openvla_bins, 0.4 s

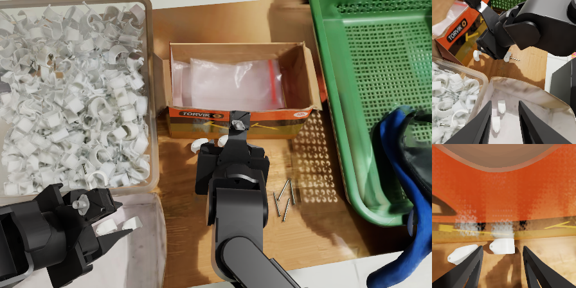R 19 6 726, -4 -47 88, 99 6 8, 48. L -122 95 562, 61 -7 79, 41 88 -24, 32. Camera 709, 9 -30 -95

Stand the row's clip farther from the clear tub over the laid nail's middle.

128 128 128 128 128 128 125 128 128 128 128 128 128 84
